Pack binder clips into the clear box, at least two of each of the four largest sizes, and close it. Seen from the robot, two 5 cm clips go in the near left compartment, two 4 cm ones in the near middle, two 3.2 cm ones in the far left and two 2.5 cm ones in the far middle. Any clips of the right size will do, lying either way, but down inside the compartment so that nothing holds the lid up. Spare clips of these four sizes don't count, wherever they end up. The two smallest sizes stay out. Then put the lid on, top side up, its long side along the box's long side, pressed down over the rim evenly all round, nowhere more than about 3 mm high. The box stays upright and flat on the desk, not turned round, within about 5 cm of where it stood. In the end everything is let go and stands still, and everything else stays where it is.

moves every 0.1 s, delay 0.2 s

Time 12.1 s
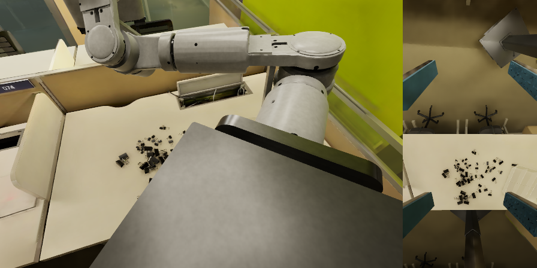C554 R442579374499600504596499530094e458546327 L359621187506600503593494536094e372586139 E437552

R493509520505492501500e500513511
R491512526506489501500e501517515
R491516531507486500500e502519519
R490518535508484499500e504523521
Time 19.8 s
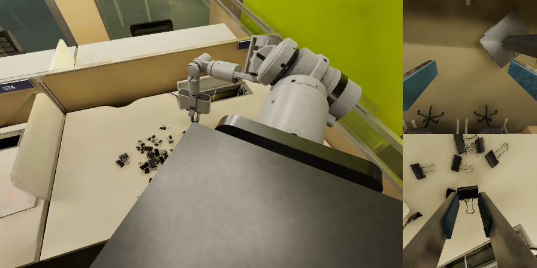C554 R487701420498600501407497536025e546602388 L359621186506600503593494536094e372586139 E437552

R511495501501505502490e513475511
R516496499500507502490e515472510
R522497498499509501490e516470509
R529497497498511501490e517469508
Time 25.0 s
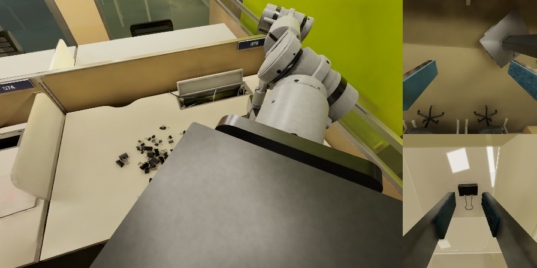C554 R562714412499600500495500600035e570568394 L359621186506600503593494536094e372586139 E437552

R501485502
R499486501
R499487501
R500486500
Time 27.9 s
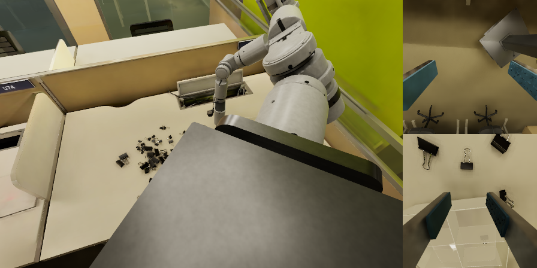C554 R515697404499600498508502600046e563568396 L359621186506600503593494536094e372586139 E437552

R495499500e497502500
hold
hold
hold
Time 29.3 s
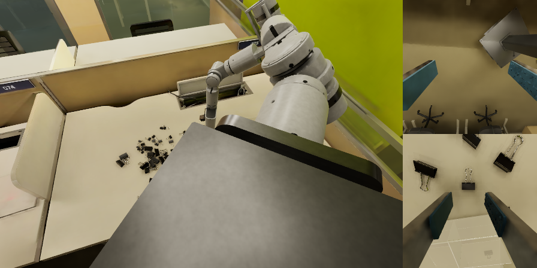C554 R507705403499600500511500599043e556577396 L359621186506600503593494536094e372586139 E437552

R498509498
R499510499
R500513500
R500513499
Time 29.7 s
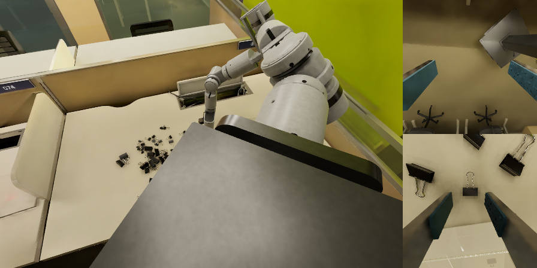C554 R506710403499600501512500599043e554580396 L359621186506600503593494536094e372586139 E437552

R500513499
R500510500
R499507499
R499506499
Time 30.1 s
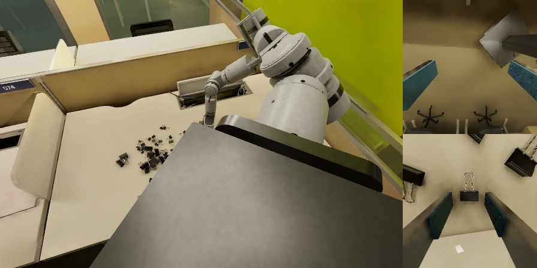C554 R506715403499600501512499599043e552584395 L359621186506600503593494536094e372586139 E437552

R500503500500500500473
R500500500500500500473
R500500500500500500484
R500500500500500500491
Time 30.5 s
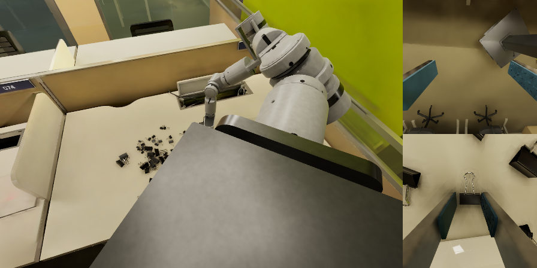C554 R506717403500600501512499599028e551586394 L359621186506600503593494536094e372586139 E437552

R500500499500500500491
R500500499500500500491
R500494500
R500487500
R500486500
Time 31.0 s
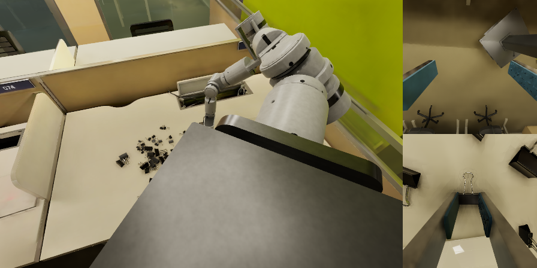C554 R506717402499600500512500599025e551585394 L359621186506600503593494536094e372586139 E437552

R500486502
R500486501
R500490500
R502490500
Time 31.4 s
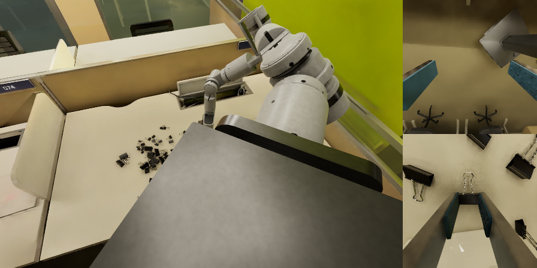C554 R505712402499600500511500599025e553582395 L359621186506600503593494536094e372586139 E437552

R503487500
R503486500
R503486500
R503489500
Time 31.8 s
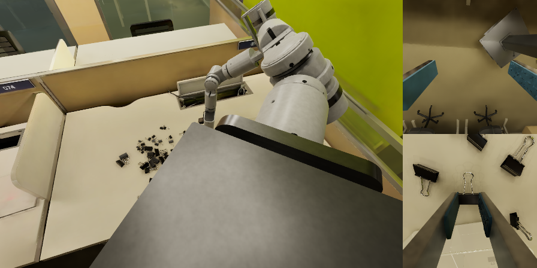C554 R506707402499600500511500599025e555578396 L359621186506600503593494536094e372586139 E437552

R503489500
R503487500
R503486500
R503486500
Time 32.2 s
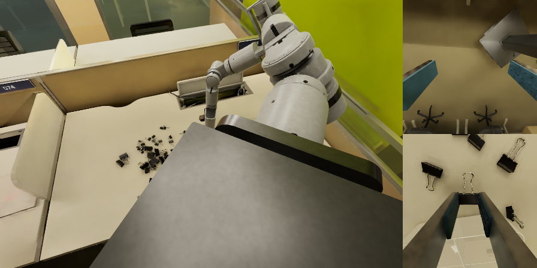C554 R507702401499600500511500599025e558575396 L359621186506600503593494536094e372586139 E437552

R502489500
R501495500
hold
hold
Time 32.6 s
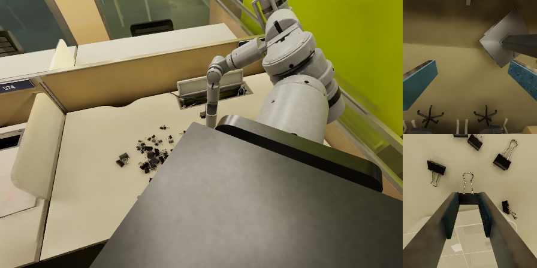C554 R508697401499600500511500599025e560571397 L359621186506600503593494536094e372586139 E437552

hold
R504500500499502500490e501498500
R514502498498506500490e506493500
R526502496498511500490e511488499
R537502496497517500490e516482498
R545501497497522500490e519479497
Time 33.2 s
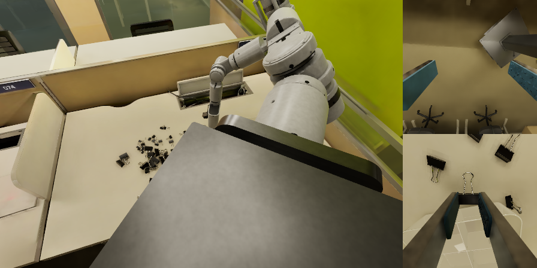C554 R513697401499600498518502598025e562569396 L359621186506600503593494536094e372586139 E437552

R551499500498526499490e521477495
R556498502499528499490e522476494
R557496504501528499490e522476492
R555495505503527499490e520478492
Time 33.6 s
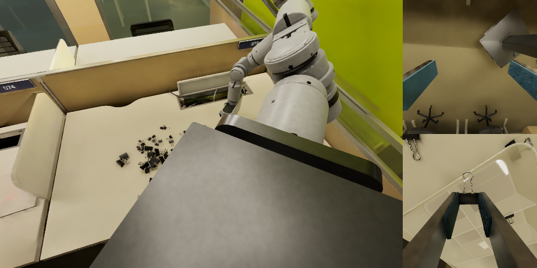C554 R533698399499600494551505586025e570560395 L359621186506600503593494536094e372586139 E437552

R550494505503524499490e517481492
R539494505503519499490e513486494
R523497503502511499490e506492497
R509499501501503499490e502497499
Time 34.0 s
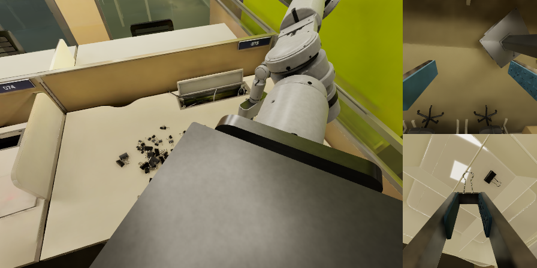C554 R555696402499600499580502560025e579552392 L359621186506600503593494536094e372586139 E437552

hold
hold
hold
hold
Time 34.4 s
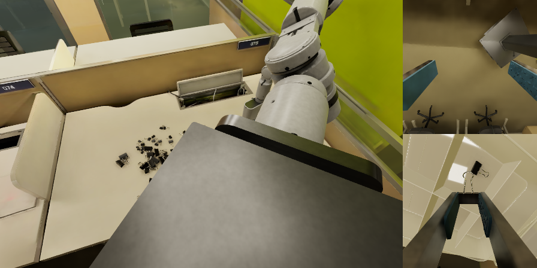C554 R561695403500600500584499555024e580550391 L359621186506600503593494536094e372586139 E437552

R498505499
R497511499
R496513498
R496512498
R498512498
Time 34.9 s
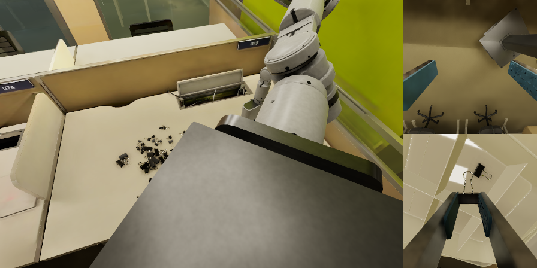C554 R559698403500600501584500554024e578552392 L359621186506600503593494536094e372586139 E437552

R500513499
R500514500
R500514500
R501509499
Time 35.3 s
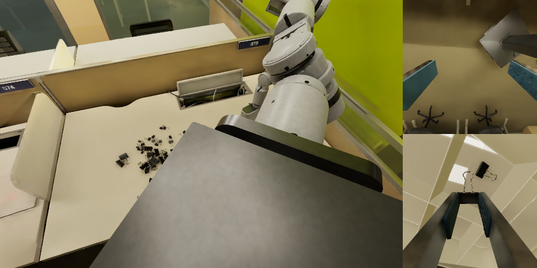C554 R559703402500600501584500554024e574557394 L359621186506600503593494536094e372586139 E437552

R501509499
R500512500
R500514499
R500514499
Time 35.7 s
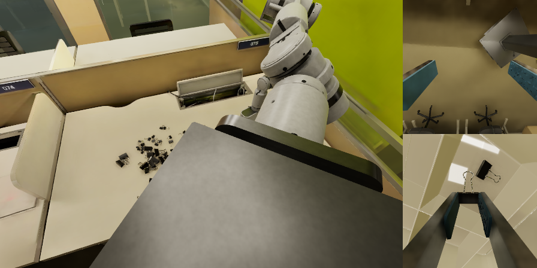C554 R559708402500600501584500554024e571561395 L359621186506600503593494536094e372586139 E437552

R500509499
R501506499
R500506500
R500504499499500500514
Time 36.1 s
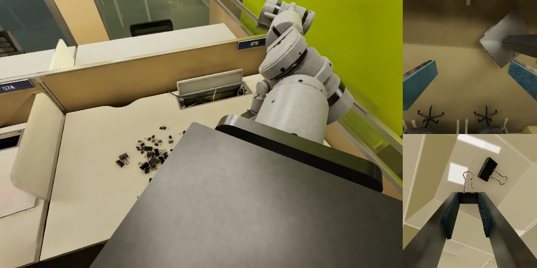C554 R559713402500600501584500554024e569566395 L359621186506600503593494536094e372586139 E437552

R500501500500500500510
hold
hold
hold
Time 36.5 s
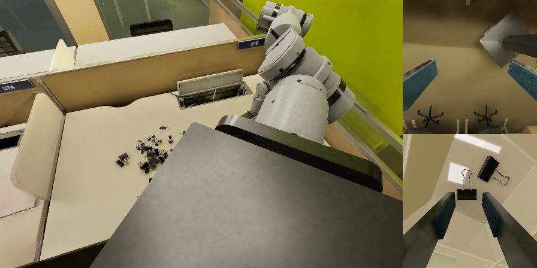C554 R559715402500600500584499555035e569567395 L359621186506600503593494536094e372586139 E437552

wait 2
R500493500
R500487500
R500486500
R500486501
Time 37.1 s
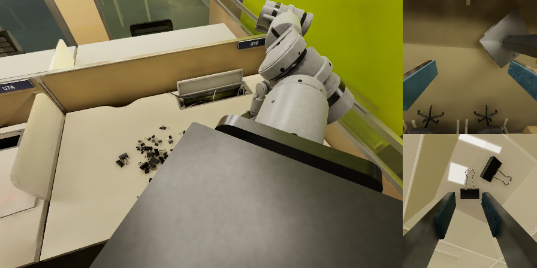C554 R558713402500600500584500555035e569566395 L359621186506600503593494536094e372586139 E437552

R499487501
R500487501
R500486501
R500486501
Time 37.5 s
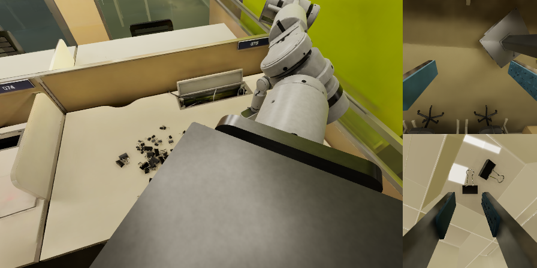C554 R558708402500600500584500555035e571560395 L359621186506600503593494536094e372586139 E437552

R499486501
R499487500
R499487500500500500518
R499486500500500500518
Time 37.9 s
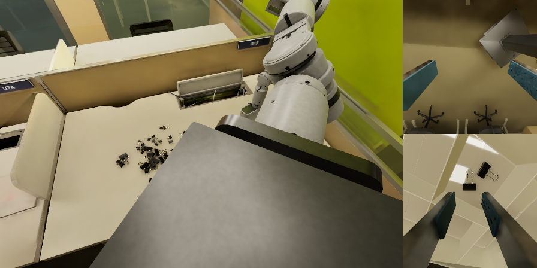C554 R558702402500600500584500555035e574556394 L359621186506600503593494536094e372586139 E437552

R498486500500500501508
R498486499
R498486499
R498486500
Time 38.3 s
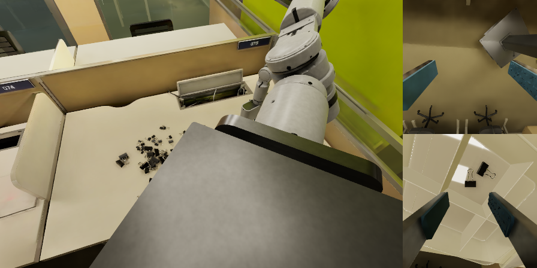C554 R558696401500600500584500555052e579551391 L359621186506600503593494536094e372586139 E437552

R499490500
R499490500
R498487499
R498486499
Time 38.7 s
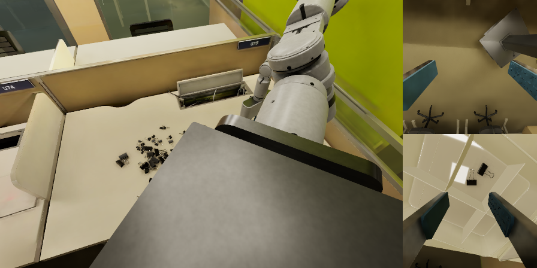C554 R557691401500600500583500555052e583548389 L359621186506600503593494536094e372586139 E437552

R498486499
R498486500
R498486500
R499491500
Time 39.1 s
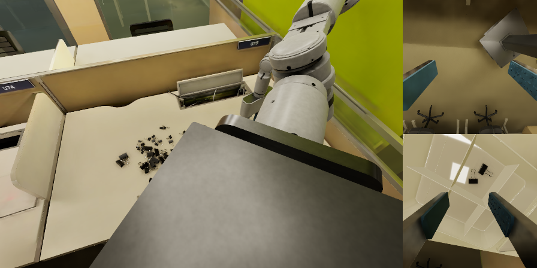C554 R556685400500600500583501555052e588546386 L359621186506600503593494536094e372586139 E437552

R500497500
hold
hold
hold
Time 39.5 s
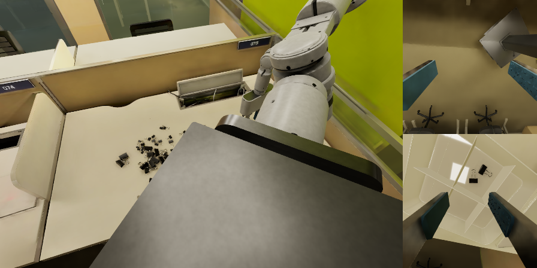C554 R556682400499600500583501555052e590545384 L359621186506600503593494536094e372586139 E437552

R497501499500499499500e497501502
R489504495499498498500e491505507
R479508490498496497500e483511513
R469511486497494497500e474517518
R461515480497493496500e468523520
R458519474497493495500e462530520
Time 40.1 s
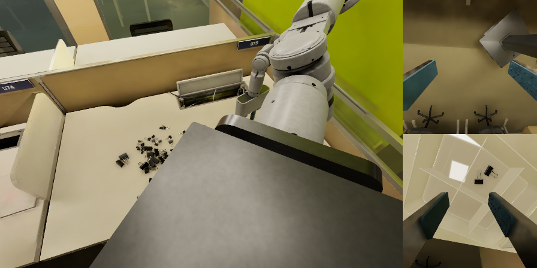C554 R549684398502600499582499558052e585549387 L359621186506600503593494536094e372586139 E437552

R452521470498492497500e459536517
R447522466500494498500e457541513
R447522461501496499500e457545507
R444520459502497501500e459546501
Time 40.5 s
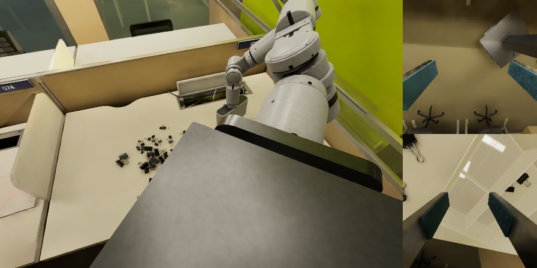C554 R529692387508600496576496565052e569562395 L359621186506600503593494536094e372586139 E437552

R445517459502499503500e462546496
R449514459501501504500e468543491
R454510462501503505500e473538489
R462507466501504505500e479532488
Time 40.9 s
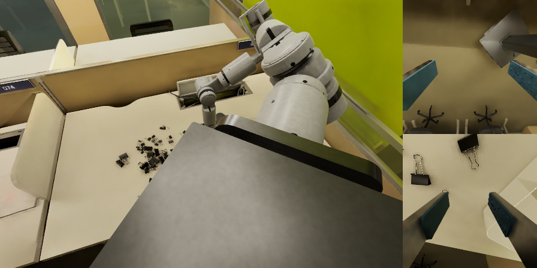C554 R505700370506600499576496565052e552581395 L359621186506600503593494536094e372586139 E437552

R473504475500504504500e485523490
R485502486500502502500e492513494
R495500494e496505497
hold
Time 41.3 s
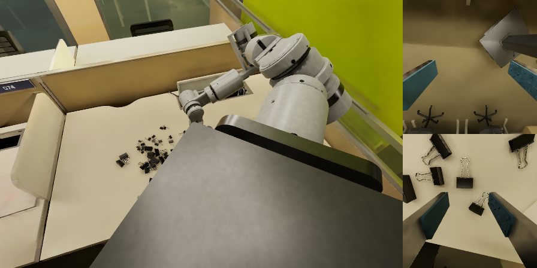C554 R491703357500600500579500561052e543594391 L359621186506600503593494536094e372586139 E437552

hold
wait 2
R498505502500501500495
R497511503500501500495
R497513503500501500500
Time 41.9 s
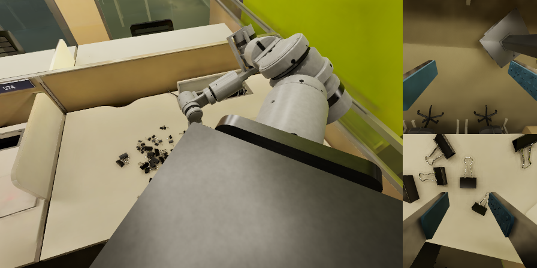C554 R490704357500600500580500560051e543595391 L359621186506600503593494536094e372586139 E437552

R496513503
R497508501500501500500
R499508500
R500512500
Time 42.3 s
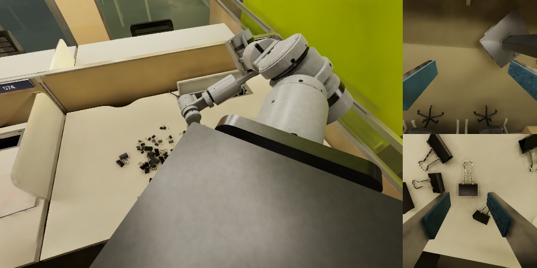C554 R489709358500600500581500559048e542598389 L359621186506600503593494536094e372586139 E437552

R500514500
R500513499
R500508499
R500506500
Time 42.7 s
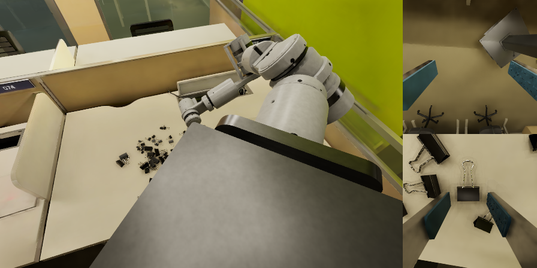C554 R488714358500600500581500558048e541600388 L359621186506600503593494536094e372586139 E437552

R500506500
R500503500500500500473
R500500500500500500473
R500500500500500500484
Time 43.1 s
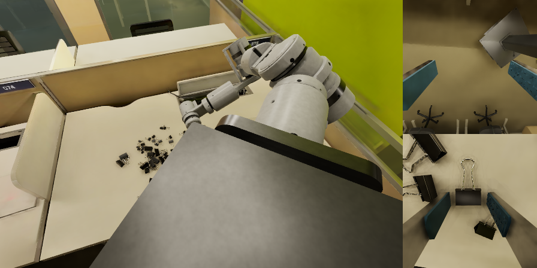C554 R488717358500600500581500558043e540602387 L359621186506600503593494536094e372586139 E437552

R500500500500500500491
R500500500500500500491
R500500500500500500491
R500493500
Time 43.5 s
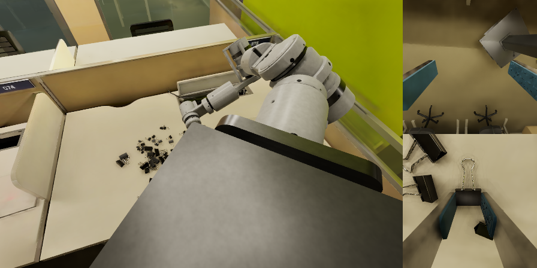C554 R488717358500600500581500558030e541602387 L359621186506600503593494536094e372586139 E437552

R500488500
R501487500
R501486501
R500486500
R500490500
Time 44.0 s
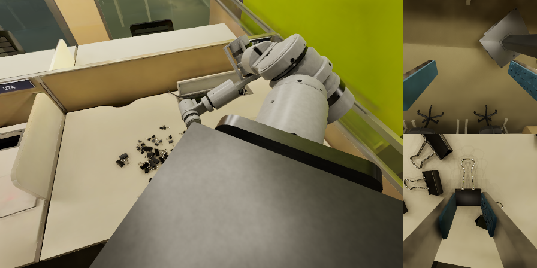C554 R488713357500600500580501559030e541600388 L359621186506600503593494536094e372586139 E437552

R501490501
R502487502e499487506
R503486502e500486507
R502486502
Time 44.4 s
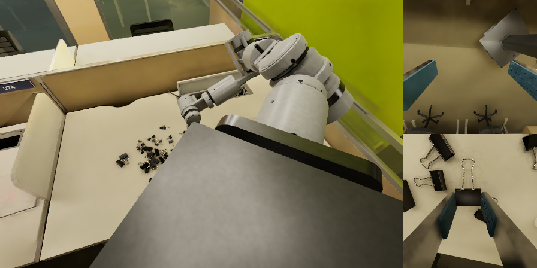C554 R489708357500600500581500559030e541597389 L359621186506600503593494536094e372586139 E437552

R502489501
R502489501
R503487501
R503487502
